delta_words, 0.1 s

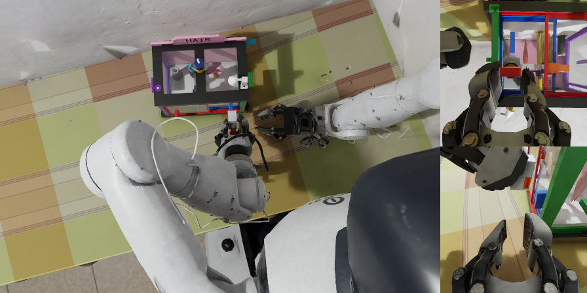R 93 1092 156, -98 17 -2, -2 0 100, 23. L 26 1047 149, -4 68 73, -100 2 -7, 23. Camera 1185, -1 100 8, 100 1 0

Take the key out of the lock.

R right 0 tipaway 0 close 1 L left 3 down 2 away 22 tipaway 6 cw 1 tipleft 1 close 23
